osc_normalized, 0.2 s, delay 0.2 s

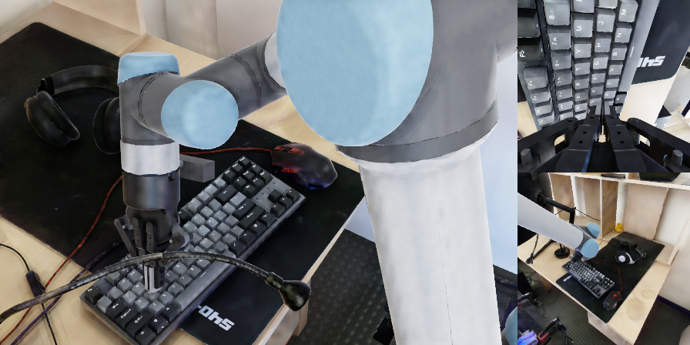R 491 44 65, -24 45 -86, -96 2 28, 1. Camera 88 448 852, 35 -60 -72, -86 -50 0

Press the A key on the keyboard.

[0.002, 0.007, -0.053, 0.000, 0.000, 0.000, 1.00]
